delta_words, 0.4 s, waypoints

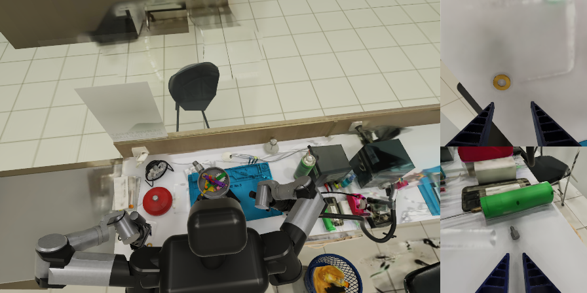R 405 1290 356, 85 50 -13, -15 -1 -99, 18. L -383 1257 215, 0 100 0, 33 0 94, 48. Camera 1323, -2 86 51, 100 2 0

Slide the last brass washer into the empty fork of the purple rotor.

R right 0 open 1 L left 6 down 10 near 15 tipaway 0
